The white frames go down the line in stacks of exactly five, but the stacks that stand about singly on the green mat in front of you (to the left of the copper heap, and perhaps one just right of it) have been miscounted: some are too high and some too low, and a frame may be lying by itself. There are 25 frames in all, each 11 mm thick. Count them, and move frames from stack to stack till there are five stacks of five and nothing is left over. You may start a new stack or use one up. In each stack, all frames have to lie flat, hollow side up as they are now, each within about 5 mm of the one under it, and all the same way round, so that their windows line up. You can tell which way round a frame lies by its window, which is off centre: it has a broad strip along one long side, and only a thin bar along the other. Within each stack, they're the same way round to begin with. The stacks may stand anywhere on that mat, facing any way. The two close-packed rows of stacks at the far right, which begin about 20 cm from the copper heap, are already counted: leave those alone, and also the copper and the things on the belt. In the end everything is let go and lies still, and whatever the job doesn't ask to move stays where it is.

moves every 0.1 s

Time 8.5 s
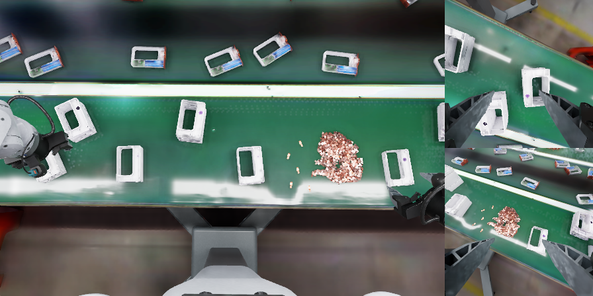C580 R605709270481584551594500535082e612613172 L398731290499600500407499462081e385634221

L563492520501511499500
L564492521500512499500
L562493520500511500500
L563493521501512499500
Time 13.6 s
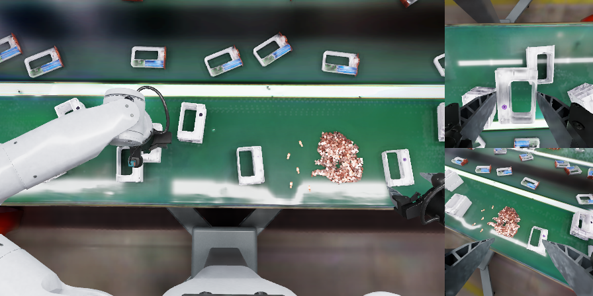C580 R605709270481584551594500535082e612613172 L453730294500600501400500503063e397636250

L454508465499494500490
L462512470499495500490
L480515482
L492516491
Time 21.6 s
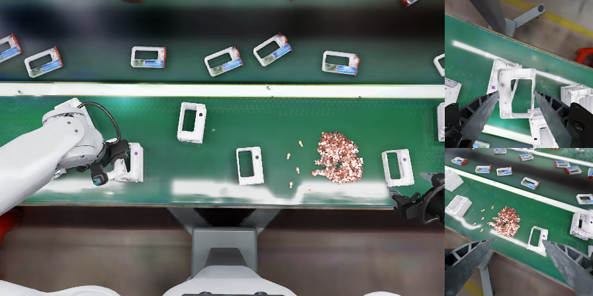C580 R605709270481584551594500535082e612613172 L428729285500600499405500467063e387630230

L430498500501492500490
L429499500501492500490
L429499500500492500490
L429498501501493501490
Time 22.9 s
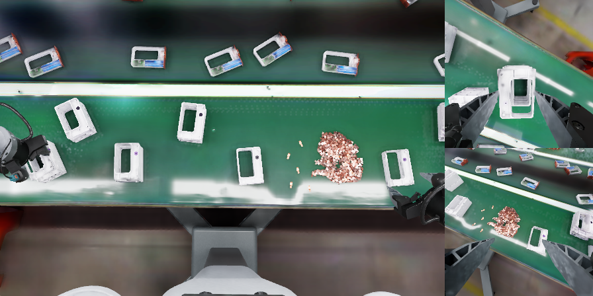C580 R605709270481584551594500535082e612613172 L383734287500600500411500454063e385632218

L499513499
L499515498
L500514498
L499508499
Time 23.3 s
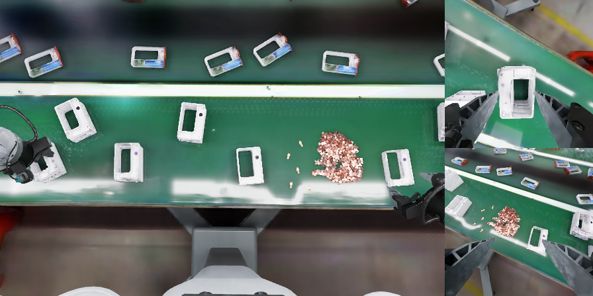C580 R605709270481584551594500535082e612613172 L383739287500600500411500454063e385632220

L499503499
hold
hold
hold
R501501501499496500500 L500500499500500500520
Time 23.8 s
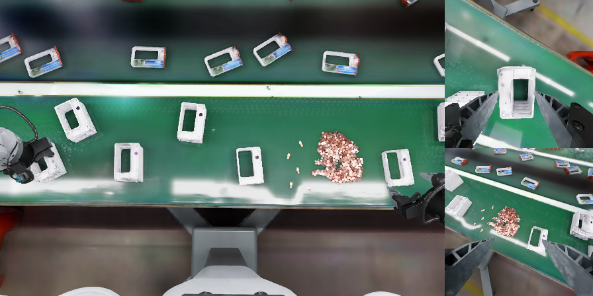C580 R605709270480584551593500536082e613613173 L383739287500600500411500454065e385632221

R501503501498491499500 L500500499500500500520
R504507504497481498500 L500499500500500500514
R504510505496473497500
R507513507495467495500 L500491500
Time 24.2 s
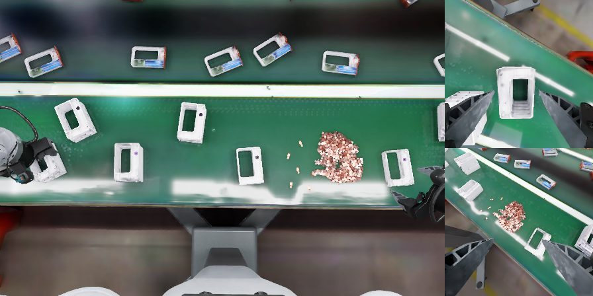C580 R607712271469587538577500564082e617615181 L383739286500600500411500454081e385632220

R506514507494462494500 L500483500
R506515509495461494500 L501466503
R505515510496461494500 L501454504
R505515510498461493500 L501460506
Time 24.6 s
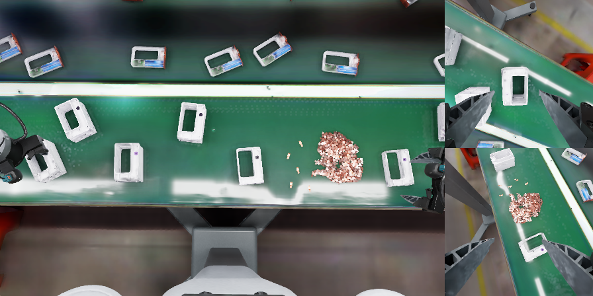C580 R611717272464593511529500596082e623623197 L383726285500600499411499454081e384633214

R505515511499461493500 L501473506
R504515510500461493500 L501487503
R503514511501461493500 L501494503
R504514510502461493500 L500498501
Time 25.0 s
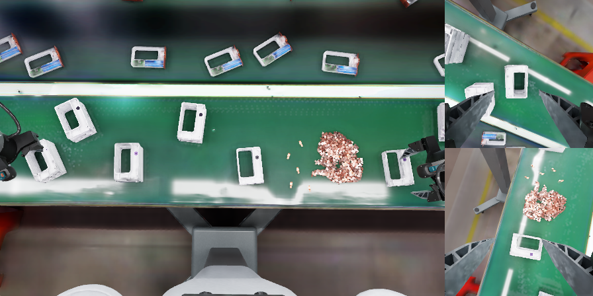C580 R614724275475596492471500596082e625631209 L383721286500600500411500454081e384633212

R504513511503461494500
R504513510504461494500
R504513510506461495500
R503513509506461496500
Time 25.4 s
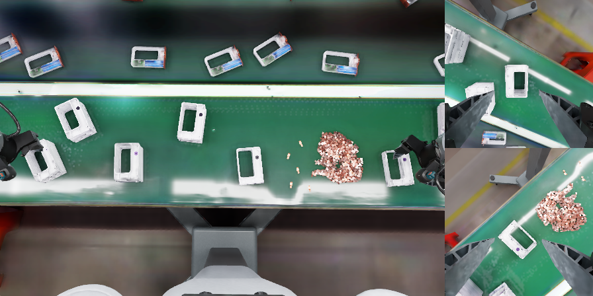C580 R618729279491599489423500563082e625635215 L383721286500600500411500454081e384633212

R504514506506461497500
R503515505506461498500
R503515503508466497500
R501509501505479498500
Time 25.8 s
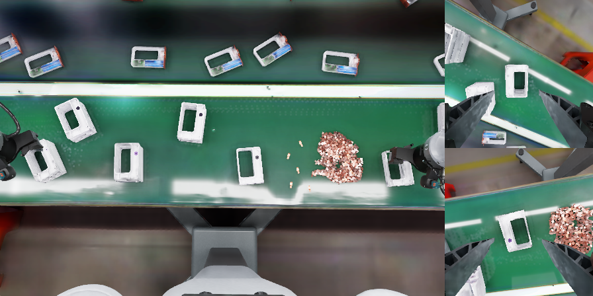C580 R620735282500600498402501518082e625635214 L383721286500600500411500454081e384633212

R501502497499491501500
R502505501499487502500
R505508507502478501500e499492510
R504507508501486501500e498493512
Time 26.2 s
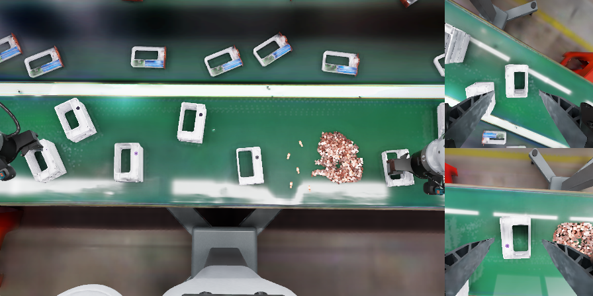C580 R621740279499600498400499497082e625634215 L383721287500600500411500454081e384633212

R501506511502493500500e498494513
R501501510502498499500
R500498506
R501499503
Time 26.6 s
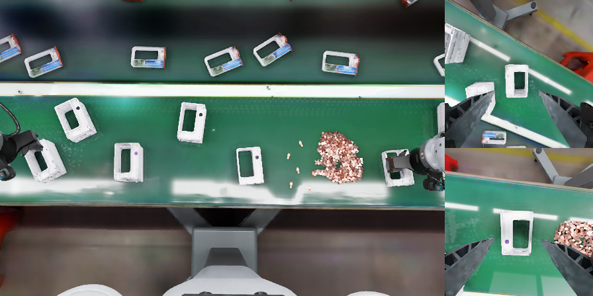C580 R621740282500600499400500493082e624633218 L383721287500600500411500454081e384633212

hold
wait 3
R501509501
R502519501
R501524498
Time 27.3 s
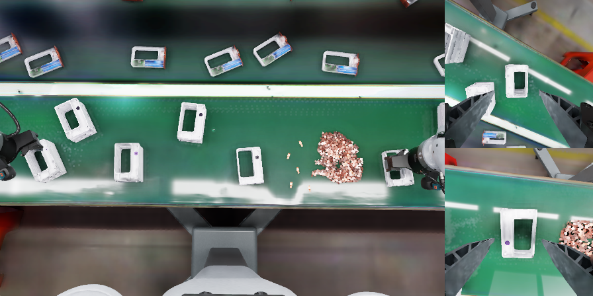C580 R622745283500600501400500493082e624633221 L383721287500600500411500454081e384633212

R500525497
R500515497499500500470
R500506496499500500470
R499501499500500500482
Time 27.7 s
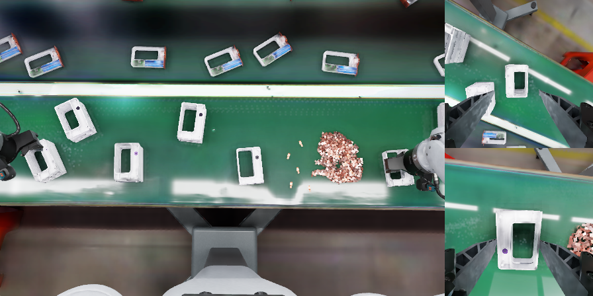C580 R622750283500600500400500493063e623634224 L383721287500600500411500454081e384633212

R499501499500500500489
R499501499500500500489
R499501499500500500489
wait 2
R499492499
R499484499
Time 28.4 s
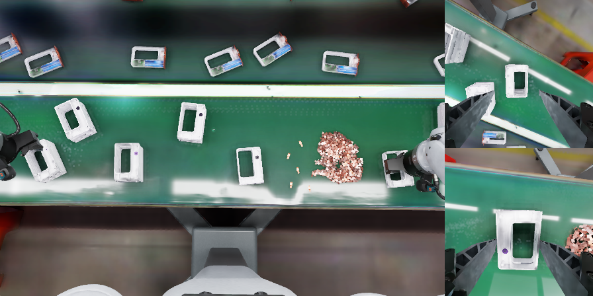C580 R621748282500600499400500493064e623633223 L383721287500600500411500454081e384633212

R501479502
R501478503
R501486502
R500494502
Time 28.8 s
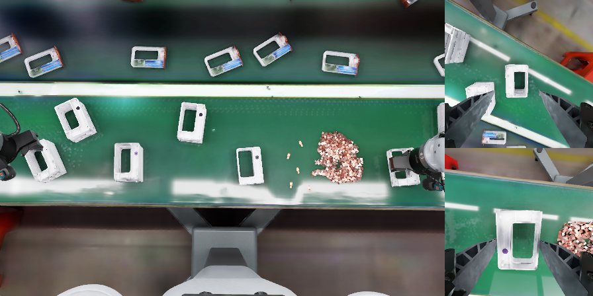C580 R622742282500600500400500493064e624633219 L383721287500600500411500454081e384633212

hold
hold
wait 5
R494497500
R488493500
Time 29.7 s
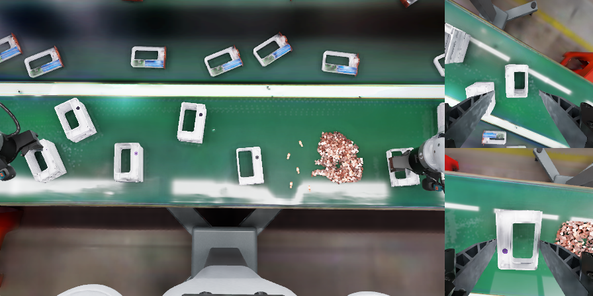C580 R620741282501600500400501494064e624633219 L383721287500600500411500454081e384633212

R471488500
R458485500
R443488501
R437492501
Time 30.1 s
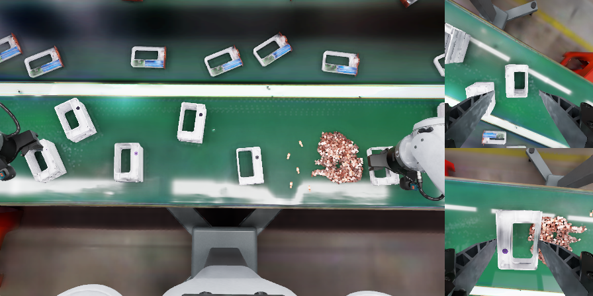C580 R603736282501600500400501496064e624632220 L383721287500600500411500454081e384633212

R432494500500497501490
R432495500500497501490
R432496500500497500490
R432497498500497500490
